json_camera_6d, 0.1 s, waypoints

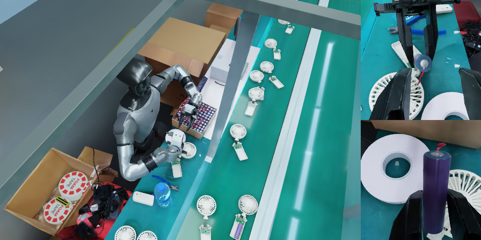R -1 118 1144, 22 -20 95, 96 24 -17, 18. L 16 40 1136, -43 89 -15, -89 -39 24, 37. Camera 1128, 0 -55 -84
{"right": {"position": [-0.001, 0.118, 1.144], "rotation": [0.193, -0.950, -0.246, 0.955, 0.239, -0.174], "gripper": 0.018}, "left": {"position": [0.016, 0.040, 1.136], "rotation": [-0.160, -0.234, -0.959, -0.889, -0.388, 0.243], "gripper": 0.037}}

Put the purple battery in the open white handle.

{"right": {"position": [-0.011, 0.157, 1.131], "rotation": [0.100, -0.995, 0.012, 0.994, 0.099, -0.038], "gripper": 0.000}, "left": {"position": [0.016, 0.040, 1.136], "rotation": [-0.161, -0.230, -0.960, -0.889, -0.389, 0.242], "gripper": 0.038}}
